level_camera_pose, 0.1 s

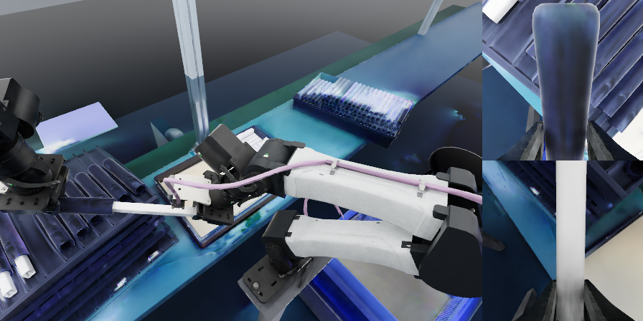R -90 489 305, -60 79 10, -6 -17 98, 17. L -346 415 278, -16 97 17, -6 -18 98, 30. Camera 755, 1 73 68, 100 -1 0
R477622326440579510494483598017 L414604319484597517494482598030

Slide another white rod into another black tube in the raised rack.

R476621327439578511495483598000 L414604320486597517494482598000
